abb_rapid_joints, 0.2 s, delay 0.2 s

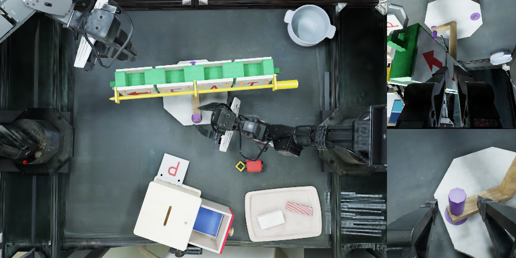R joints -4 17 48 20 -42 -9, 69 -13 53, 26 86 -43, 96 -29 0, 45. L joints 52 -8 18 -45 68 82, 196 139 245, -25 -67 -70, 94 -33 -2, 6. Camera 4 -9 862, 4 1 -100, 0 -100 -1
T_ROB_R: MoveAbsJ [-3.5,16.7,48.2,20.2,-41.7,-9.1], vmax, fine, tool0;
T_ROB_R: g_MoveTo 44.6;
T_ROB_L: MoveAbsJ [52.0,-8.5,18.2,-45.2,68.3,82.3], vmax, fine, tool0;
T_ROB_L: g_MoveTo 5.5;

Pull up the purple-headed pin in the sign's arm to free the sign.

T_ROB_R: MoveAbsJ [-3.8,16.8,48.1,19.4,-41.6,-8.7], vmax, fine, tool0;
T_ROB_R: g_MoveTo 0.0;
T_ROB_L: g_MoveTo 4.5;
